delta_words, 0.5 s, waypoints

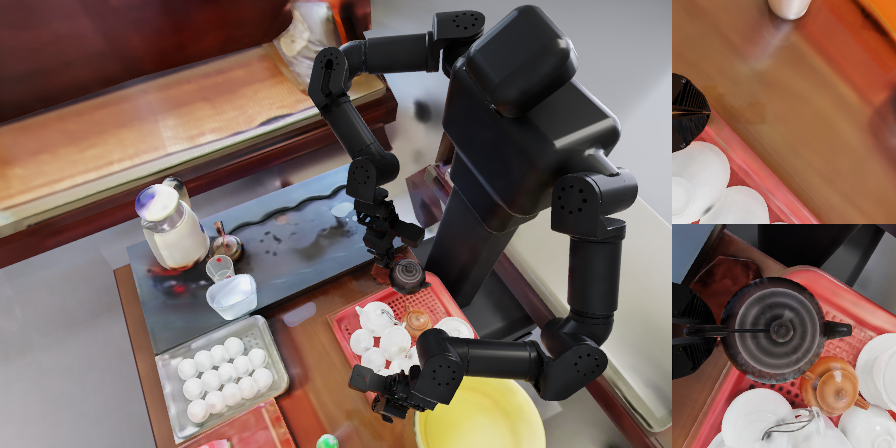R 141 1107 601, 21 97 -14, -57 0 -82, 10. L 105 1178 234, -24 97 6, 29 1 96, 0. Camera 1223, 0 83 55, 100 0 0

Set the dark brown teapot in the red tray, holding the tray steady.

R right 44 down 26 near 42 ccw 17 close 10 L right 2 down 4 away 3 tipaway 0
